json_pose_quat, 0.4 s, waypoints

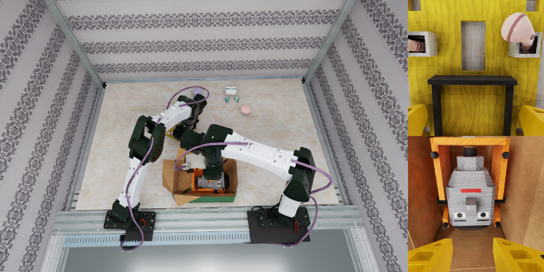R 142 -24 180, 1 0 -100, 100 -2 1, 34. L 405 101 21, 13 23 -97, 85 -53 -1, 77. Camera -151 2 956, 49 0 -87, -2 -100 -1
{"right": {"position": [0.142, -0.024, 0.180], "rotation": [0.006, 0.712, 0.702, 0.003], "gripper": 0.034}, "left": {"position": [0.405, 0.101, 0.021], "rotation": [0.068, -0.867, -0.481, -0.112], "gripper": 0.077}}

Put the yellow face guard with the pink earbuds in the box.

{"right": {"position": [0.140, -0.028, 0.190], "rotation": [0.007, 0.715, 0.699, -0.006]}, "left": {"position": [0.404, 0.101, 0.019], "rotation": [0.070, -0.867, -0.482, -0.110]}}
